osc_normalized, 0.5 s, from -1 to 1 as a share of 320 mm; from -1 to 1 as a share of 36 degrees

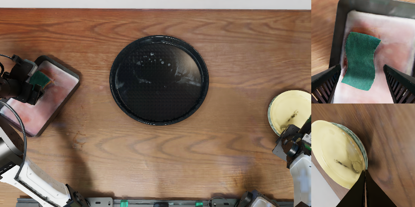R 219 -399 55, 37 -28 -88, -74 49 -47, 2. L 392 458 48, 37 -12 -92, -38 -92 -3, 85. Camera 49 17 885, 33 1 -94, 1 -100 0

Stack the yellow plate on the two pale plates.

[0.004, -0.001, -0.022, 0.028, 0.046, -0.011, 0.21, -0.001, 0.000, -0.075, -0.043, 0.051, -0.032, -0.84]
